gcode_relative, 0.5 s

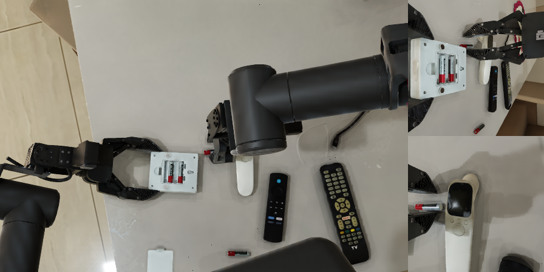R 351 -28 15, 3 17 -98, -99 11 -1, 29. L 334 97 14, -26 -87 -42, -96 28 0, 82. Camera 157 44 1074, 21 -5 -98, -23 -97 0

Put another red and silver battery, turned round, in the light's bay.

T1 G91 G1 X0.6 Y0.3 Z0.4 A0.1 B0.3 C-0.1 S0.0
T2 G91 G1 X0.0 Y0.0 Z0.0 A0.0 B0.0 C0.0 S41.0
